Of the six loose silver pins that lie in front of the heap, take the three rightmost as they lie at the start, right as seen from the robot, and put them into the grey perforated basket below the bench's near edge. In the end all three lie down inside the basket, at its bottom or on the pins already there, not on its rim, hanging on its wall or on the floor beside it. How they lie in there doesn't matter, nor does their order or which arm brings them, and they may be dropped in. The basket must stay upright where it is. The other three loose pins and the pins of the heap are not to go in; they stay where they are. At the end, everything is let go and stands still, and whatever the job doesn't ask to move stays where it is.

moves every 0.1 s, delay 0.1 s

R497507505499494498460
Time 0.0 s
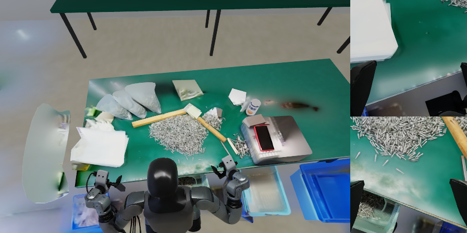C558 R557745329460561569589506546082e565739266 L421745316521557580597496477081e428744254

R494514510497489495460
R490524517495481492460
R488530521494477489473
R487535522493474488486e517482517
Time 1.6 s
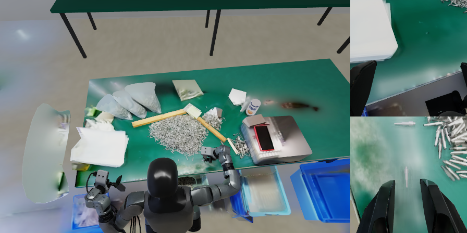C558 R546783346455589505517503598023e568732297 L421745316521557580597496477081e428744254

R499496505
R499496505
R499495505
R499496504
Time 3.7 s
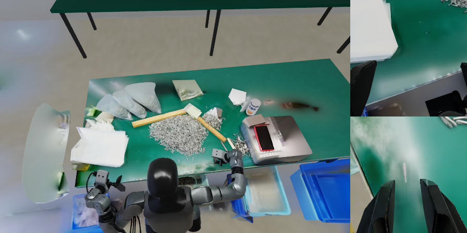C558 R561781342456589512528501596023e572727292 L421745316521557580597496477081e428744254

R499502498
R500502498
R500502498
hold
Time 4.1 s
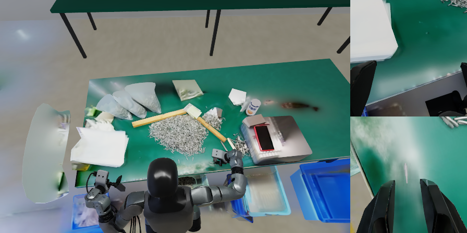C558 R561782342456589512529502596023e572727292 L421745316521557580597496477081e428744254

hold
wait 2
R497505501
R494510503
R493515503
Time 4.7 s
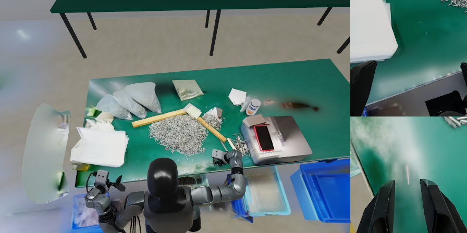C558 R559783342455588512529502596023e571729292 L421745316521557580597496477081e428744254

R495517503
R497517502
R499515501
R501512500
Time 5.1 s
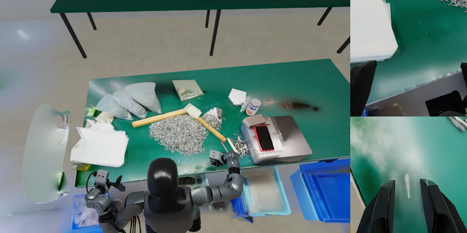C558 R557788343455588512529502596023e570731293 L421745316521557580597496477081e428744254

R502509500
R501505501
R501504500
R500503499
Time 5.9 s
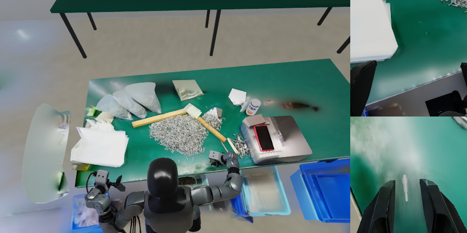C558 R557790343455588513529501596022e569733294 L421745316521557580597496477081e428744254

R501503498
R500503498499500499478
R501503498499500499478
R500503496498500499492
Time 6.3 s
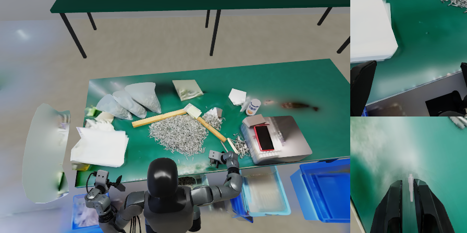C558 R557790344455588514529500596003e569733294 L421745316521557580597496477081e428744254

R500503496
R500503496
R500503496
R500503496
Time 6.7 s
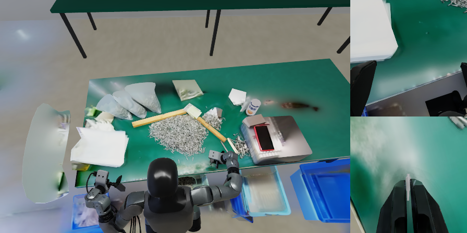C558 R557790344456589514529500596003e569733294 L421745316521557580597496477081e428744254

R500503496
R500500496499502501498
R500496496499505501498
R499490495500509502498
R499483497502512502498
R495479499505514503498
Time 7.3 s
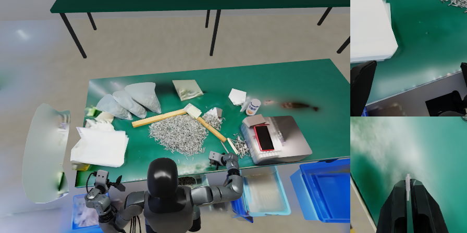C558 R558790340456589514538504593003e571731289 L421745316521557580597496477081e428744254

R492476501507515503498
R487480498507516503498
R485483496508517502498
R482487494508519503498
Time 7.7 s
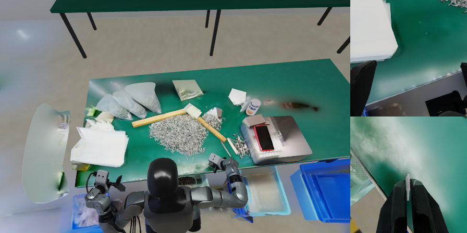C558 R554786335458587526555502583003e572729279 L421745316521557580597496477081e428744254

R480490492508520503498
R478492490508522503498
R477494487508523503498
R475497484508526503498
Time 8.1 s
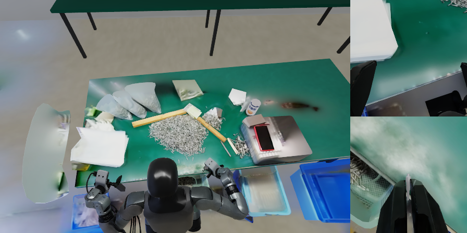C558 R546786329464583542576500565003e569732267 L421745316521557580597496477081e428744254

R473499481508528503498
R471502479508529503498
R470505476507528503498
R476504481506523501498
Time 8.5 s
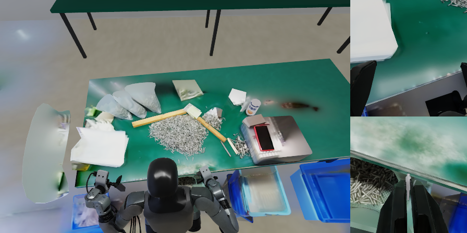C558 R537788321479578559595501532003e558737253 L421745316521557580597496477081e428744254

R479502486506517501498
R486499494505508501498
R491497498503503501498
R496497500
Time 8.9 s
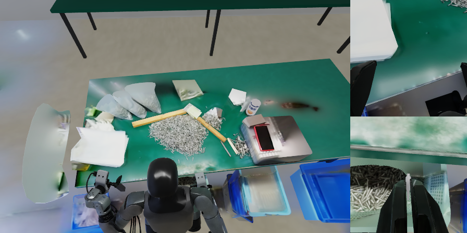C558 R533789317488575566598501517003e549737246 L421745316521557580597496477081e428744254

R497498500
R496497500
R496497500
R497498500
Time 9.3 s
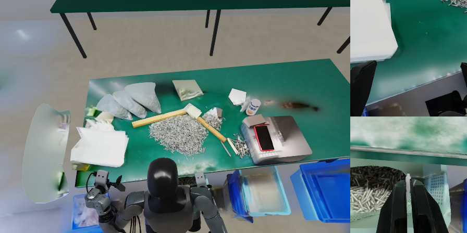C558 R532788317488574566599501517003e549737246 L421745316521557580597496477081e428744254

hold
hold
hold
R499500500500500500520
R500500500500500500520
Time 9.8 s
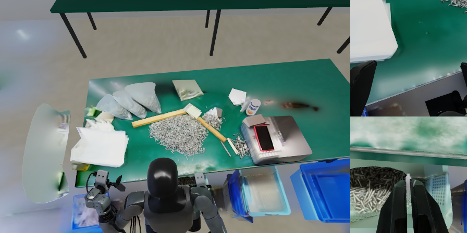C558 R532788317488574566599501517008e549737245 L421745316521557580597496477081e428744254

R500500500500500500513
hold
hold
hold
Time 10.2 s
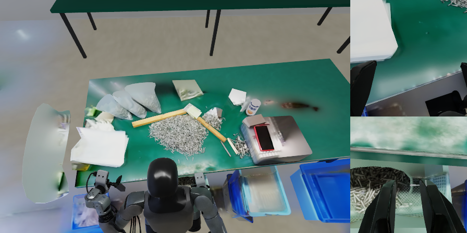C558 R532788317488574566599501517021e549737245 L421745316521557580597496477081e428744254

hold
R500498503
R500496506499502500500
R500494514498505500500
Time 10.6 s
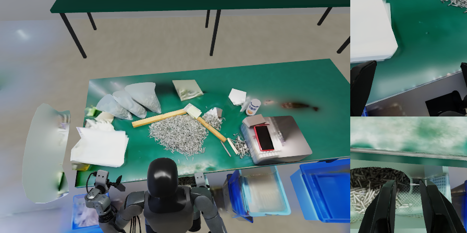C558 R532787318488574566599501517021e548740248 L421745316521557580597496477081e428744254

R499492520497508500500
R499493522496509500500
R500495520494509500500
R500499520493509500500
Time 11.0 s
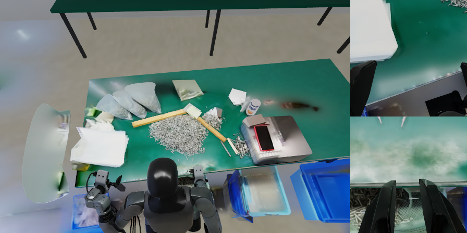C558 R531784328495575566600502506021e543749258 L421745316521557580597496477081e428744254

R500499522493509499500e481524547
R500501520494508499500e484516543
R499505517493506500500
R499506519494507500500
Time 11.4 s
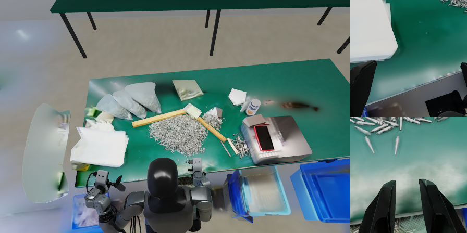C558 R531783336503578563600500496021e537757271 L421745316521557580597496477081e428744254

R497505524495508501500
R496505524495508502500
R496506522495507502500
R496504513497503501500
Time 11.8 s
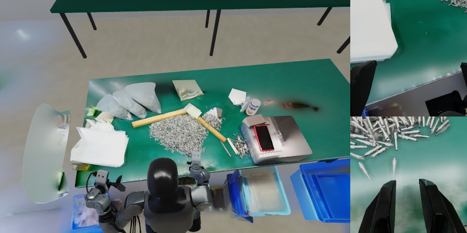C558 R531784345510581558599499484021e533758283 L421745316521557580597496477081e428744254

R497502506
R497499503
R497499503
R497498503
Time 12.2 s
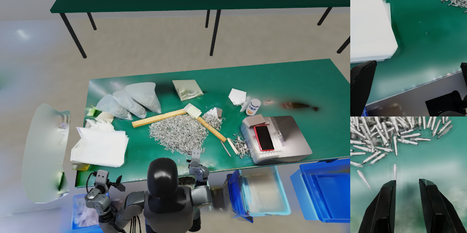C558 R531785346511582556598500482021e531758285 L421745316521557580597496477081e428744254

R497498504
R497498503
R497499502
R498499501
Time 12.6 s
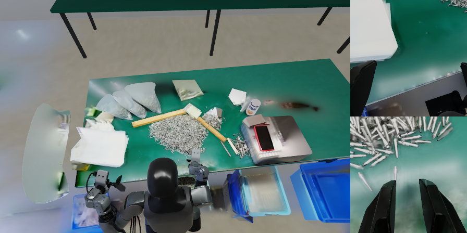C558 R531785346511582557598500482021e531758286 L421745316521557580597496477081e428744254

hold
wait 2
R497503503
R496507506
R497510507
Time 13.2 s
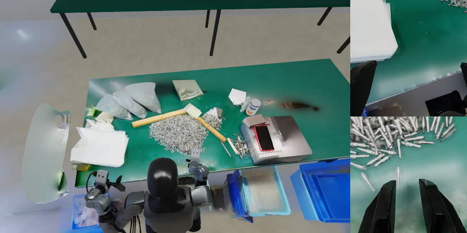C558 R529785347509582557599500483021e532758286 L421745316521557580597496477081e428744254

R497511506
R498511504
R500510503e513499498
R502508501e513499498
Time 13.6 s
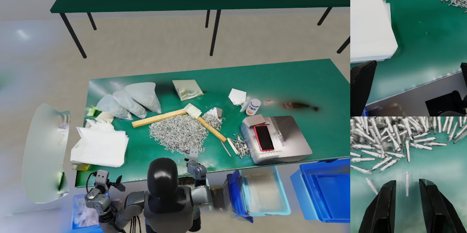C558 R528789349510582557599500483021e534758286 L421745316521557580597496477081e428744254

R499506500
R499503500
R502502500
R502501499
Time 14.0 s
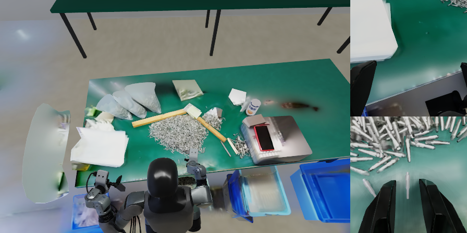C558 R528790349510582557599500483021e536758285 L421745316521557580597496477081e428744254

R502501499
R502501499
R502501499
R502501499
R502501499
R502501499
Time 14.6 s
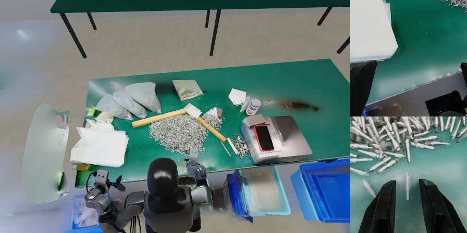C558 R528790349510581557599500483021e537758285 L421745316521557580597496477081e428744254

hold
R501501499499500500479
R501501499499500500479
R498501499499500501492
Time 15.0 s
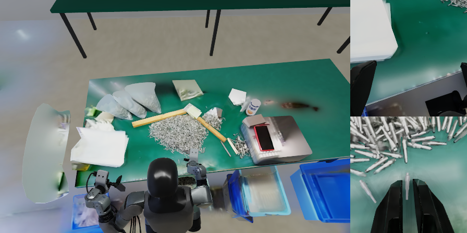C558 R529790349511581557598499482003e537758285 L421745316521557580597496477081e428744254

R498501499
R498501500
hold
hold
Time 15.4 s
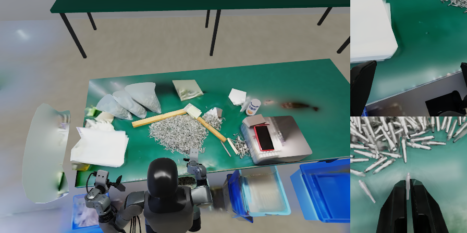C558 R529790349511582557598499482003e537758285 L421745316521557580597496477081e428744254

hold
R499492498501498500498
R499484497502495500498
R498477486504492500498
R500473476506491500498
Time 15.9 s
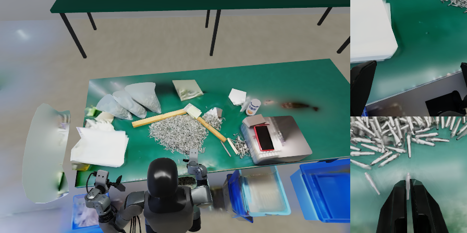C558 R528788347507582557599500488003e538757282 L421745316521557580597496477081e428744254

R499481466506490500498
R497489463507489500498e536484451
R495496464508488500498e543474446
R489497467509488503498
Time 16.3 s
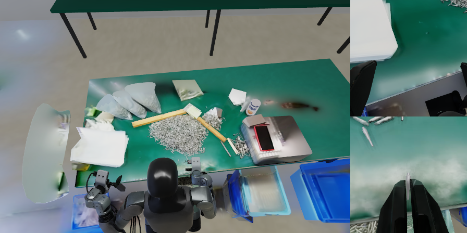C558 R530786330501581559600498502003e546752268 L421745316521557580597496477081e428744254

R490498471510490503498
R493499473511490502499
R494499480510491501498
R495498487509493501498
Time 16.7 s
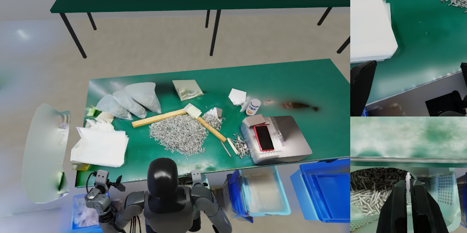C558 R528789317491578562599501514003e555741253 L421745316521557580597496477081e428744254

R496497496506496501499
R499496501504498500498
R500496503
R501497502
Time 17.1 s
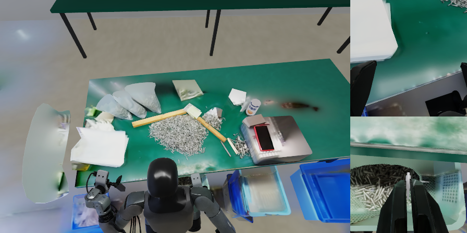C558 R527789316487575565598502518003e556736250 L421745316521557580597496477081e428744254

R501497502
R501497502
R501497501
R501498501
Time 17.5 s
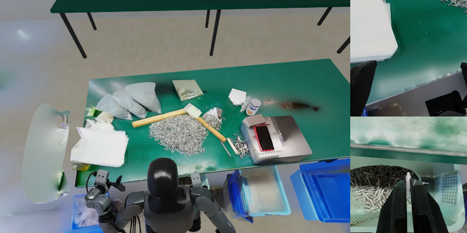C558 R527788316487575565598501518003e556736250 L421745316521557580597496477081e428744254

hold
hold
hold
hold
R500499500500500500520
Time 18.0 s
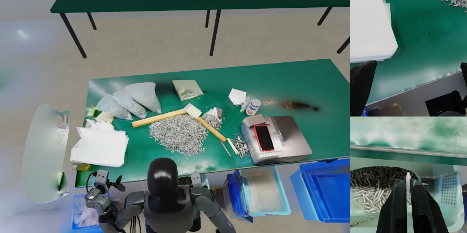C558 R527788316487574566598501518003e557736250 L421745316521557580597496477081e428744254

R500499500500500500520
R500500500500500500513
hold
hold
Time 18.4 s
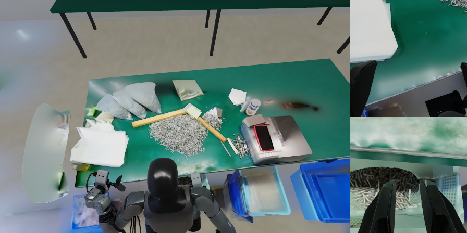C558 R527788316487574566598501518021e557736250 L421745316521557580597496477081e428744254

hold
hold
R499498505500499500500
R498495511500498500500
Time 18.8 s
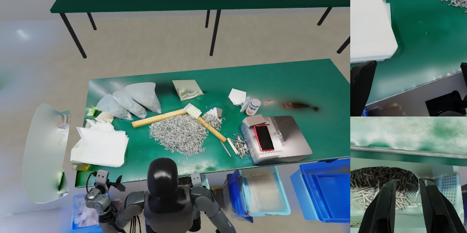C558 R527788317487574566598500518021e557737252 L421745316521557580597496477081e428744254

R495490524500494501500
R493488533500492501500
R492491537499490500500
R493496536498490500500
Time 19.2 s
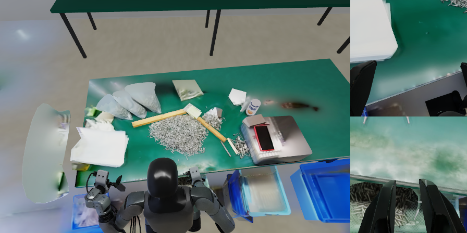C558 R524784329481572566596500528021e558743262 L421745316521557580597496477081e428744254

R494502537498491500500
R494504540498490500500
R496505534498492500500
R497506527498494500500
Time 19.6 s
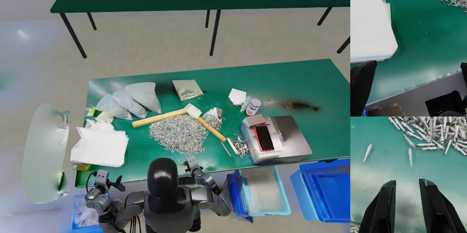C558 R521784343473573563592499539021e559748277 L421745316521557580597496477081e428744254

R498505514499497501500
R500502508
R501498505
R501497505
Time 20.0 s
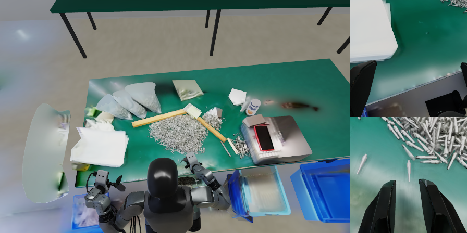C558 R520786345471574561591502542021e559748282 L421745316521557580597496477081e428744254

R501497504
R501497505
R501496504
R501497503
